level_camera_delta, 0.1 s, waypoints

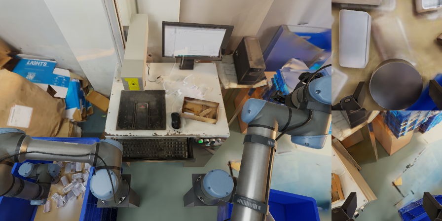R 512 632 404, 28 88 39, 81 1 -59, 87. L -779 1371 238, 0 100 0, -73 0 -69, 86. Camera 1048, 1 86 51, 100 -2 0

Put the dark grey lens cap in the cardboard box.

R501500499500500500501 L501503500500501500501
